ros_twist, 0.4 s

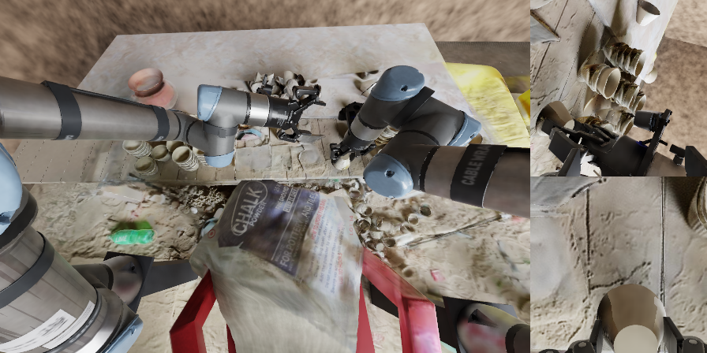R 473 -174 33, 2 0 -100, 18 -98 1, 55. L 506 -50 192, 27 -88 -40, 43 -26 86, 88. Camera 138 39 584, 40 10 -91, 11 -99 -6

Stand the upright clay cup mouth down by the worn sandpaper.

right_twist: {linear: {x: 0.000, y: -0.001, z: -0.009}, angular: {x: 0.00, y: 0.00, z: 0.00}}
right_gripper: {position: 0.021}
left_twist: {linear: {x: -0.004, y: 0.012, z: 0.004}, angular: {x: 0.15, y: -0.65, z: -0.19}}
left_gripper: {position: 0.088}
